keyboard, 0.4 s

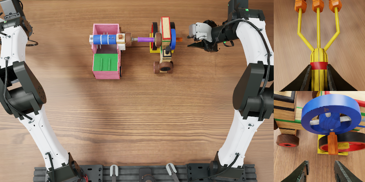R 196 761 450, -72 68 16, -2 -25 97, 33. L -510 804 480, -67 72 19, 29 2 96, 19. Camera 905, -1 95 32, 100 1 0

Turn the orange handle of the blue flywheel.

L> d51 r68 w5 k1 e7 l1 x19
